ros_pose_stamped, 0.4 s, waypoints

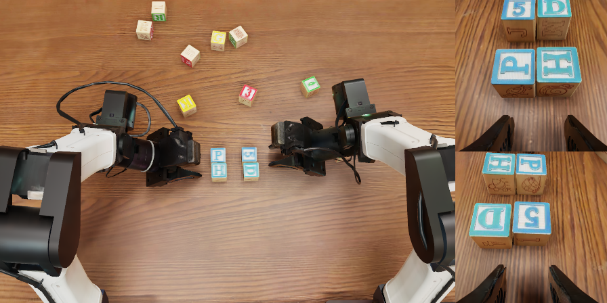R 308 -76 30, 3 78 -63, 100 0 5, 32. L 293 82 23, 1 -79 -61, -100 -1 0, 32. Camera 33 25 893, 31 -1 -95, -2 -100 0
right_pose: {position: {x: 0.3078, y: -0.0756, z: 0.0304}, orientation: {x: -0.632, y: -0.645, z: -0.319, w: 0.289}}
right_gripper: {position: 0.0318}
left_pose: {position: {x: 0.2926, y: 0.0825, z: 0.0229}, orientation: {x: 0.638, y: -0.633, z: 0.314, w: 0.307}}
left_gripper: {position: 0.0324}

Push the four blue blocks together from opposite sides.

right_pose: {position: {x: 0.2988, y: -0.0682, z: 0.0209}, orientation: {x: -0.632, y: -0.638, z: -0.313, w: 0.309}}
right_gripper: {position: 0.0316}
left_pose: {position: {x: 0.2926, y: 0.0825, z: 0.0229}, orientation: {x: 0.638, y: -0.632, z: 0.314, w: 0.308}}
